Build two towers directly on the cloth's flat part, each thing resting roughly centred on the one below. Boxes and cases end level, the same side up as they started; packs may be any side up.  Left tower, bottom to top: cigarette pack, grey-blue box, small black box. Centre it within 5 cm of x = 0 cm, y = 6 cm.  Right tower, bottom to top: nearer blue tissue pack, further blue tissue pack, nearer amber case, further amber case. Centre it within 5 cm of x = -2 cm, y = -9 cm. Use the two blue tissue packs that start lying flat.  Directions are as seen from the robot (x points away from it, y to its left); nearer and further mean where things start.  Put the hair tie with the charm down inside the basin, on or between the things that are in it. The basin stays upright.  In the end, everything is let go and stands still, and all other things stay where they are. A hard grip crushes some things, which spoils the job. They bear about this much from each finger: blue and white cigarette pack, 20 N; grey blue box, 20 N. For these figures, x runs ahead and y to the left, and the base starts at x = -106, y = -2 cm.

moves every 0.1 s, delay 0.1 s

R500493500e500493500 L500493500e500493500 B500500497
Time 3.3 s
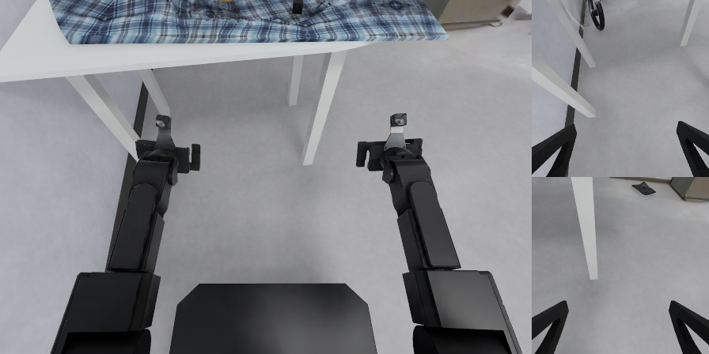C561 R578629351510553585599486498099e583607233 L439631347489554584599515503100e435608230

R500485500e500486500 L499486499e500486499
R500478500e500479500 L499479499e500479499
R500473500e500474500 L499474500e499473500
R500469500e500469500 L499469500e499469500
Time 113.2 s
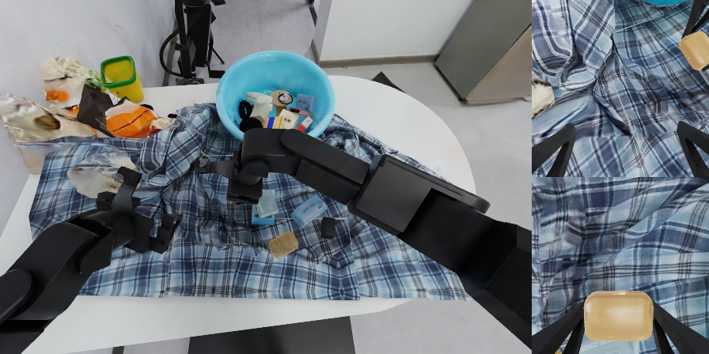C560 R480630315470595501502500600060e569584288 L442617300524574562593501464100e381574211

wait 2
R506496499499505500500
R513493498499510500500
R521491495500515500500
R526492491500517501500e528504485
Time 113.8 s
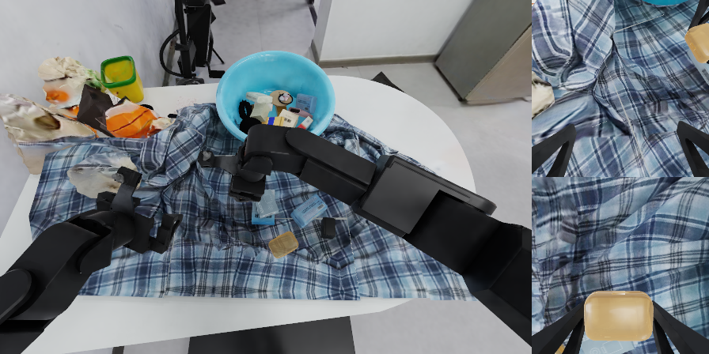C560 R484627316471596504513500599060e572584287 L442617300524574562593501464100e381574211

R528492488500517501500e531501485
R532493489500515500500
R530493488500516501500
R532497486499517501500
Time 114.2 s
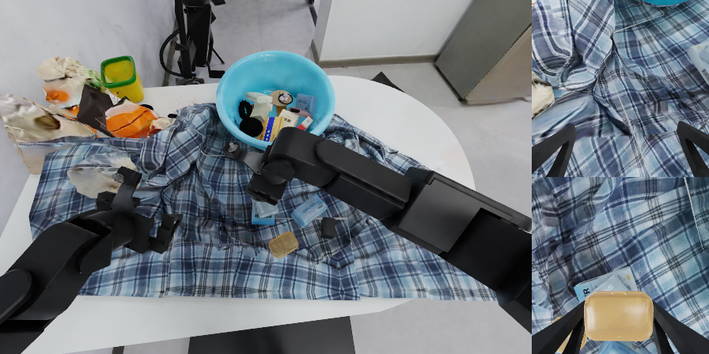C560 R496624315473596512538499592060e583585281 L442617300524574562593501464100e381574211

R534497489500517501500e530497482
R535495492501518501500e530492486
R535499489500516499500
R529500489500516500500
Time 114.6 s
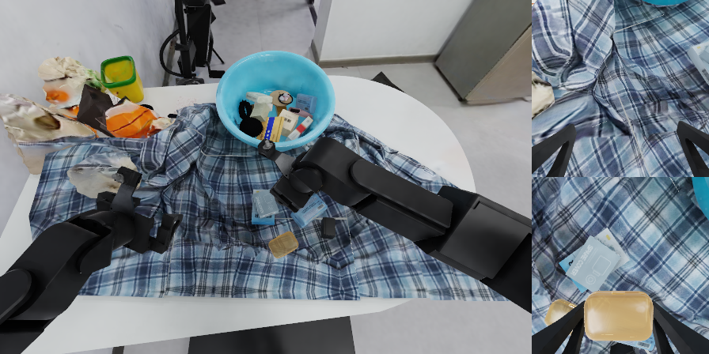C560 R511623312477595519562499578060e594586273 L442617300524574562593501464100e381574211

R515503488499509500500
R515504492499510500500e512494495
R517505497500513500500e512493497
R517506494500508498500
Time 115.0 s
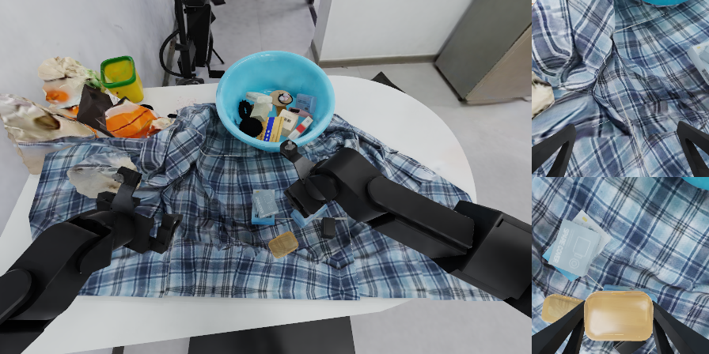C560 R518624310480595522576501565060e599586268 L442617300524574562593501464100e381574211

R508509495500505500500
R502512493499503501500
R504515493498503500500e503497500
R505514497499503499500e504494505
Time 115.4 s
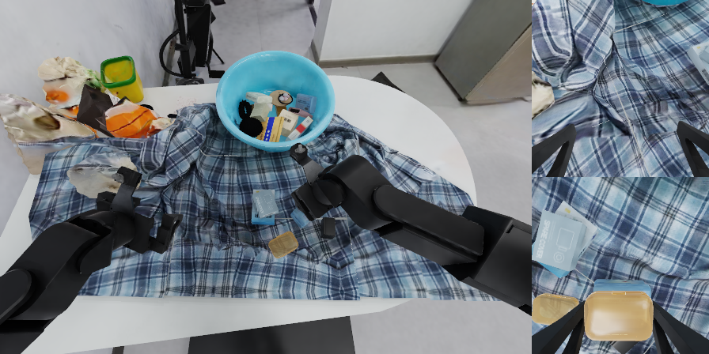C560 R521626309481595525581501559060e601585266 L442617300524574562593501464100e381574211

R507513497499501497500
R504508501
R503510500
R503513499
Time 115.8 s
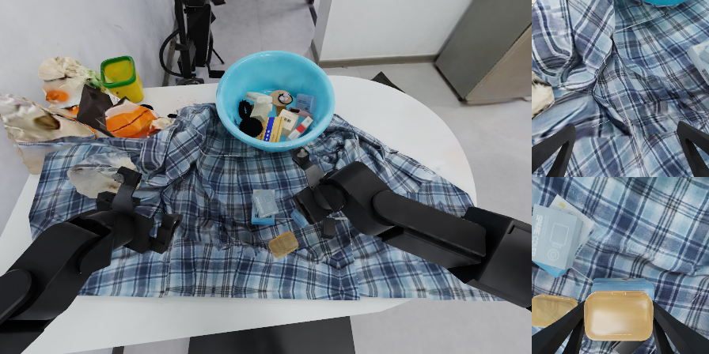C560 R522628308481595525582501558060e602584267 L442617300524574562593501464100e381574211

R503515499e500496505
R503512499e500495506
R505508499499500497500
R505504503
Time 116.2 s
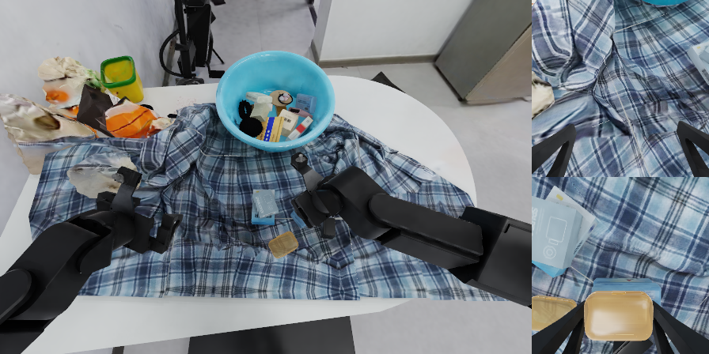C560 R522631307481595524581501558060e602583268 L442617300524574562593501464100e381574211

R504504502
R504504502
R504504502
R503504501
R502502501
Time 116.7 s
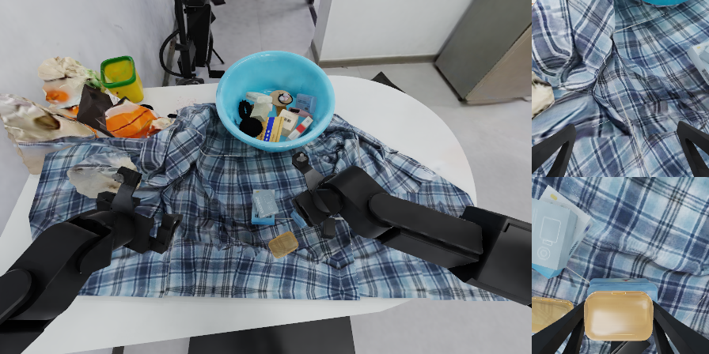C560 R523632307482595524582501557060e602583268 L442617300524574562593501464100e381574211

hold
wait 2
R500501499
R500501499
R500501499500500500524
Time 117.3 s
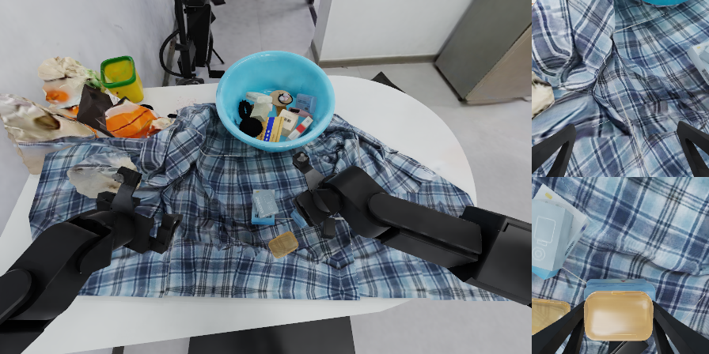C560 R523632308483595525582500557060e602583268 L442617300524574562593501464100e381574211

R499501499500500500524
R500501499499500500516
hold
hold
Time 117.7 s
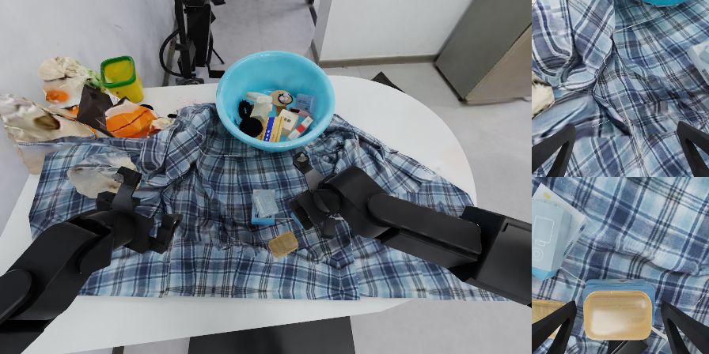C560 R523632308483595525582500557083e602583268 L442617300524574562593501464100e381574211

hold
hold
R500485498
R502470496
R490467478508501505500
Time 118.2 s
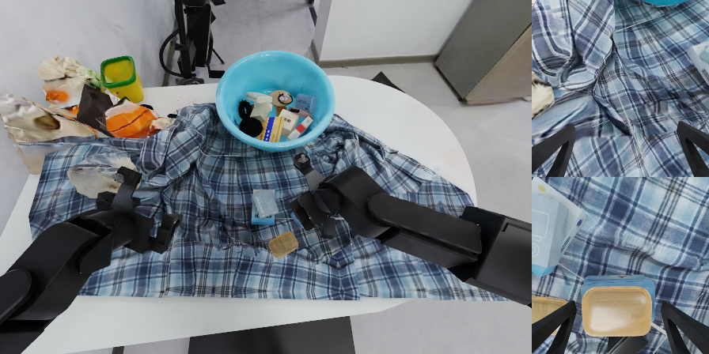C560 R524632307485596522583500556083e602583267 L442617300524574562593501464100e381574211

R479472460515503509500e498511485
R469492431510501511500e490525470
R467501424510499510500
R468509443508501511500
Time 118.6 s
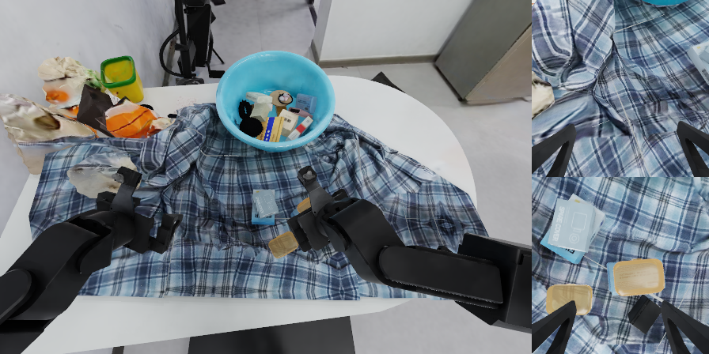C560 R520624295482588544587494548083e601587262 L442617300524574562593501464100e381574211

R467516458505500510500
R480519486503501504500
R489523502
R496514506
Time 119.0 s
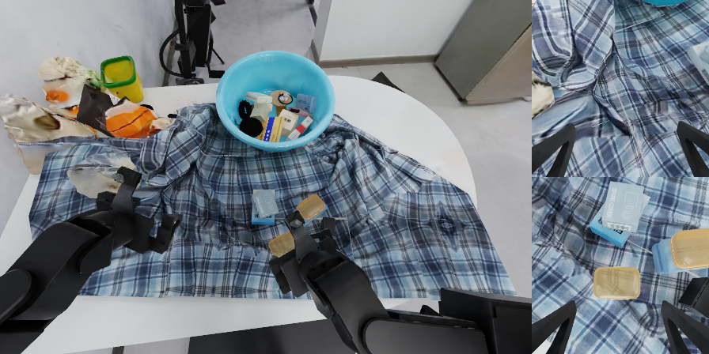C560 R510630282473582550588500548083e595597250 L442617300524574562593501464100e381574211

R498503505
R497496504
R497496504
R497496504
R497496504
R498497503
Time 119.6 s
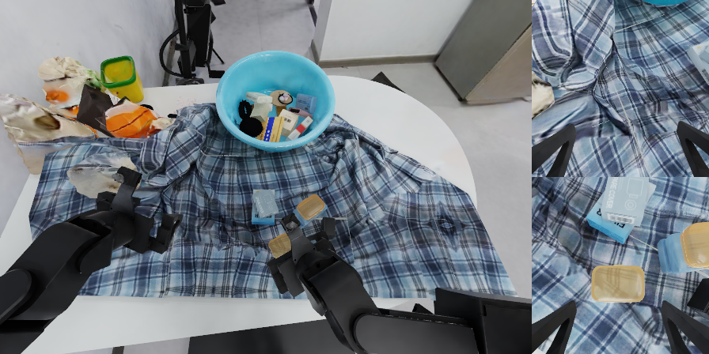C560 R510634282474583549588499548083e594597250 L442617300524574562593501464100e381574211

R499497503
R500498502
R500498501
hold
